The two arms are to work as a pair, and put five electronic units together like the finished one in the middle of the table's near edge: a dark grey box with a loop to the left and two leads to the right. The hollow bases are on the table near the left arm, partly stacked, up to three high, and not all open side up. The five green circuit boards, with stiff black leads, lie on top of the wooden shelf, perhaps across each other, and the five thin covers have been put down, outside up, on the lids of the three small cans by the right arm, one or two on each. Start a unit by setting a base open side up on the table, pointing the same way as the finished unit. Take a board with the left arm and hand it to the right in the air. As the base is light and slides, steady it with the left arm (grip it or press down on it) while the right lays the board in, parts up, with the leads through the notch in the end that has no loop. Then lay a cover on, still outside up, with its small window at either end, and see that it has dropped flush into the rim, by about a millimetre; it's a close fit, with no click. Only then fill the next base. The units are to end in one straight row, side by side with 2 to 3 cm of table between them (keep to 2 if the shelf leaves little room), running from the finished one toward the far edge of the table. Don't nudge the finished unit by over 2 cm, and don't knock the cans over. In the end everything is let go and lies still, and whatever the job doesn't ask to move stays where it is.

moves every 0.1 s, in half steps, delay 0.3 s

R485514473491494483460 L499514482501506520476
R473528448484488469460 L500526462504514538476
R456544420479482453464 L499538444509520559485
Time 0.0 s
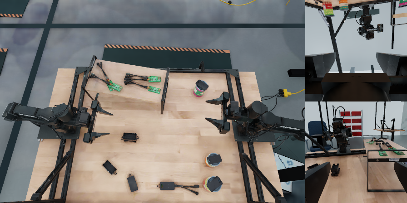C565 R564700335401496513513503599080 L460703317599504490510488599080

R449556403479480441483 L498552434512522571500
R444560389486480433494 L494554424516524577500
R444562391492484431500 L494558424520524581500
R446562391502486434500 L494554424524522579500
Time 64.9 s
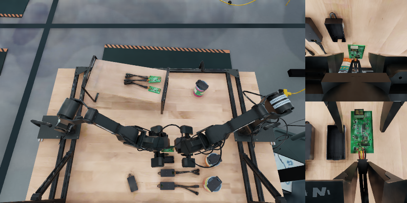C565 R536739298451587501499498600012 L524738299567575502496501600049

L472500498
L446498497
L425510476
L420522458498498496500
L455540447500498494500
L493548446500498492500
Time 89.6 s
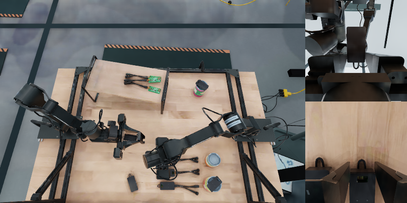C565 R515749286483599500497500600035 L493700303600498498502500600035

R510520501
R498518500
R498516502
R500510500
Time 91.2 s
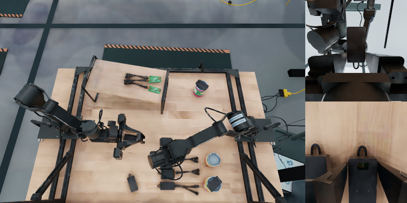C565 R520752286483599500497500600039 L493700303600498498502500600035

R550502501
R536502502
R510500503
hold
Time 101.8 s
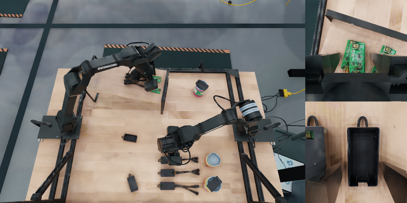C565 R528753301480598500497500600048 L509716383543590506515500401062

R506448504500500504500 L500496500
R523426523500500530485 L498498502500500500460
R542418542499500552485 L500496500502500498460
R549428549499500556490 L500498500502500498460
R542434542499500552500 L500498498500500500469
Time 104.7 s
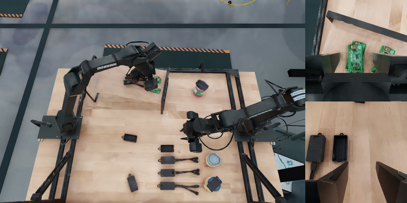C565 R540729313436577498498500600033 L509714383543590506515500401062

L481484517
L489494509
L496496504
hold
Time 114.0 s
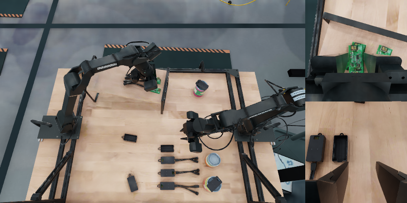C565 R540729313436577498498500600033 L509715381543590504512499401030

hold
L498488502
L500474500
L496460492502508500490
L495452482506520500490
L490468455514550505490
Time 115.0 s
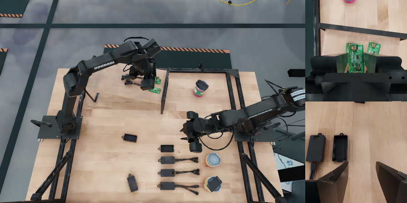C565 R540729313436577498498500600033 L508706376541591501489506401030

L482502419522592503490
L482502419520592501490
L482502419520594499490
L482500419520592499490
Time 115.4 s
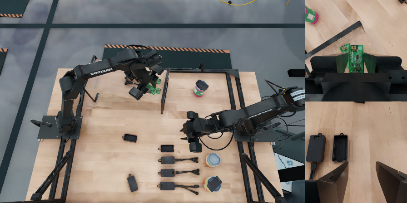C565 R540729313436577498498500600033 L505706359535593491432519429030

L480500419518592497490
L480500421516592495490
L482504419512594495490
L482510421510594497490
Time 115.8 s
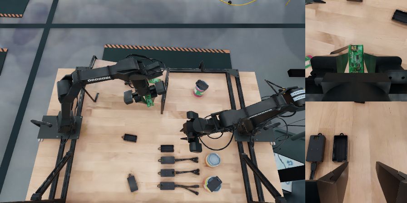C565 R540729313436577498498500600033 L501706343527595483404526488030

L482518423510594499490
L482546431508592508490
L481568437505590516490
L486604469502560532490
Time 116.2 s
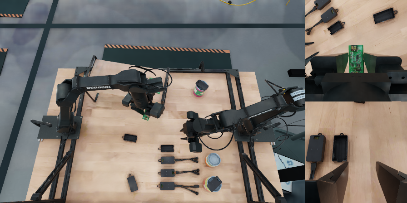C565 R540729313436577498498500600033 L498708327517596476418527550030

L492622498504532542490
L495618516506510542490
L499604520504504536490
L499576516503500526490
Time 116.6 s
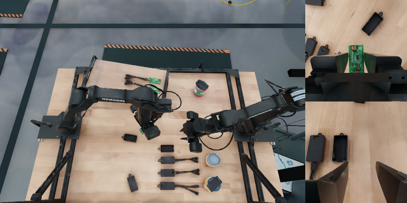C565 R540729313436577498498500600033 L495724317490596476451516586030

L499554510501500518490
L500542506501500510490
L502538506502500506490
L500536502
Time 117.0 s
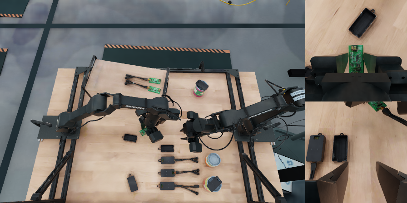C565 R540729313436577498498500600033 L494742320468592478451503587030

L500536500
L500520500
L500508500
L498500502500500500516
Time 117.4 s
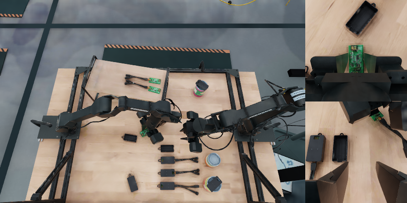C565 R540729313436577498498500600033 L494751321463591479451500587030

L500500500500500500516
L500500500500500500514
hold
hold
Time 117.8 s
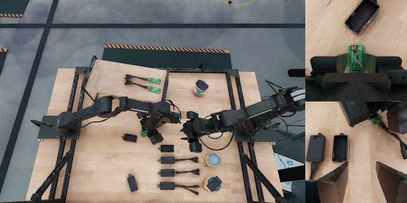C565 R540729313436577498498500600033 L494753321463591479451500587036

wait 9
L500498500
L498496498498498502500
L500498500511500481500
L506500502522500459500
L508504500527500451500
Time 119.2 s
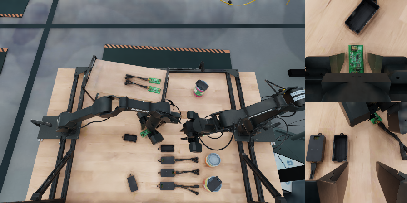C565 R540729313436577498498500600033 L494752321463591479451500587044

L508502502525500453500
L506502502524500457500
L504500502524500459500
L506500502522500459500
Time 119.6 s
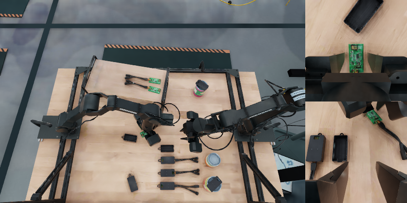C565 R540729313436577498498500600033 L494752321487599492451501587044

L504498502522500459500
L506496500522500459500
L506496502522500459500
L504498502522500461500
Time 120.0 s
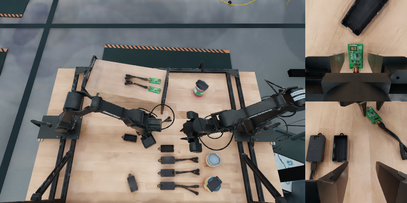C565 R540729313436577498498500600033 L495753322515599508451500587044

L504496502522500461500
L504500500511500477500
L502508500504500492500
L504506500
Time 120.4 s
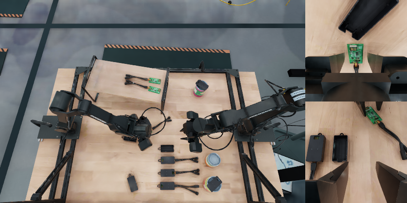C565 R540729313436577498498500600033 L496753322541588523451500587044

L500506500
L500504498
L498504498
hold
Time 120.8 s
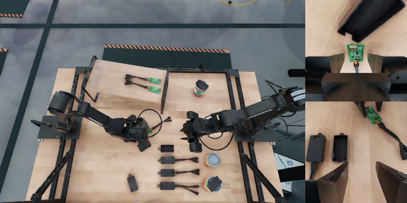C565 R540729313436577498498500600033 L496753323547584527451500587044

L498504500
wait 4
L498504498498500502460
L498504498498500502460
L500502498500500500469
L498502498500500500472
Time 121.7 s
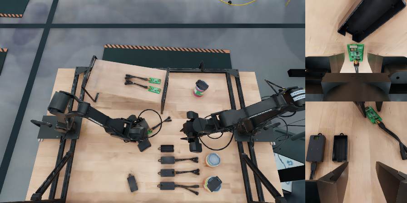C565 R540729313436577498498500600033 L496753323548584527450500587038

L498502496498502500472
L500502498498502502472
L498504498
L498504498
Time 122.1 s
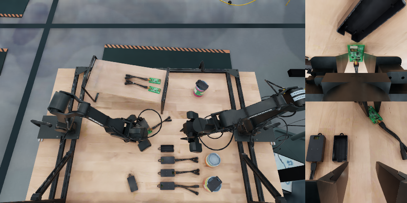C565 R540729313436577498498500600033 L497753323547584527450500587029

L498502498
L498502498
L498504498
L498504498
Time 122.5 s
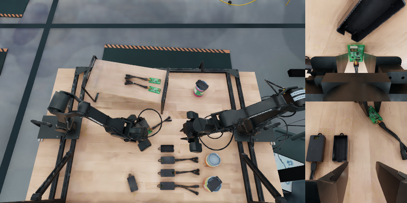C565 R540729313436577498498500600033 L497753323547584527450501587029

L498504498
L498504498
L498502498
L498504498
L498476496
L500448494500504500490
L517432473500538498490
L533430450500568498490
L571446448502570498490
L602464459500556498490
L605484484500528500490
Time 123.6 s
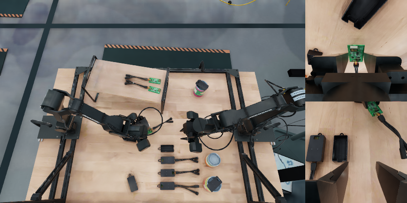C565 R540729313436577498498500600033 L497746321548584523456501590029

L592494497500510500490
L568500500
L550498499
L526496499
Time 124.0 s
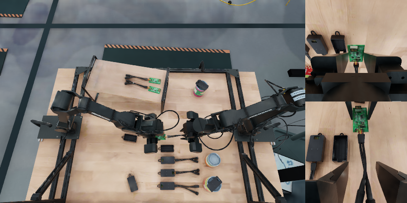C565 R540729313436577498498500600033 L516738313554584502496501600029

L510498499
hold
hold
hold
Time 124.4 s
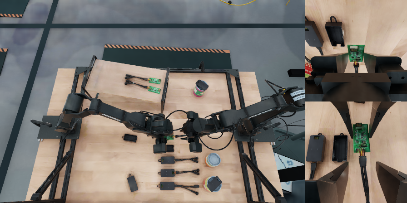C565 R540729313436577498498500600033 L524739314553584502495501600029

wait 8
R486522503500498500500
R474546503498494500500
R482550505
R492542502
R498522500498500502467
R498508500500500502467
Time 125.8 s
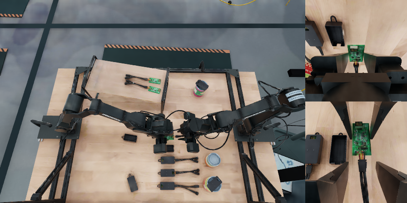C565 R537735313436577496496501600033 L524739314554584502496501600029

R500502500500500500479
R498498502500500500489
R500500500500500500489
R500500500500500500489
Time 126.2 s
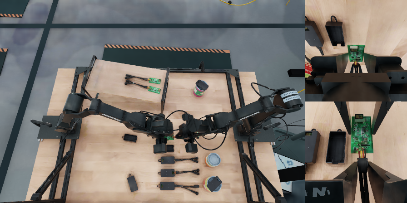C565 R536739313436576496495502600012 L524739313553584502496501600029

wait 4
L500500500500500498521
L500500500500500500521
L498500500500500500518
hold
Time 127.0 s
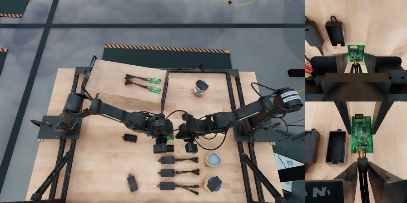C565 R536739313436576496495502600012 L524739314554584502496501600030

L498504500
hold
hold
L472500498
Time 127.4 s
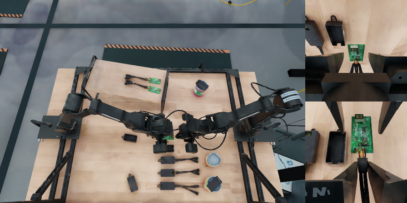C565 R536739313436576496495502600012 L524738313554584502496501600048

L444498499
L427514478501498484500
L424526458502498468500
L457540444502498458500
L493546442500500454500
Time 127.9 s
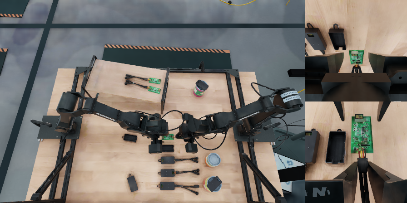C565 R536739313436576496495502600012 L517738313555583502496501600048

L524544465500498470500
L537540486501498486500
L538532500
L530530500
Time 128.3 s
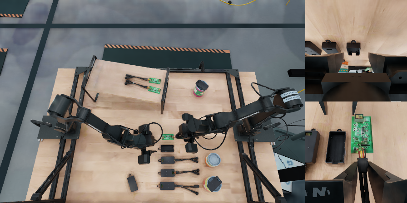C565 R536739313436576496495502600012 L512745302576564503496501600048

L518512501500502500460
L504508502500500500460
L498502498500500500464
L498502500500500500466
